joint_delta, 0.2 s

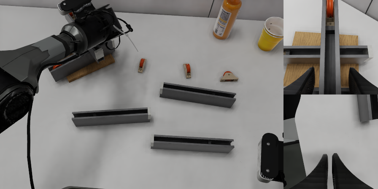R joints -8 71 -33 16 59 -98, 170 -271 106, 2 27 -96, 99 -13 -2, 4. L joints -29 129 -103 45 60 -89, 505 179 97, 48 41 -78, 64 -77 0, 41. Camera 25 -23 687, 47 5 -88, 10 -100 0

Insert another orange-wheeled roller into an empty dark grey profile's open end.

R500500500500500500499 L501499491490512515501
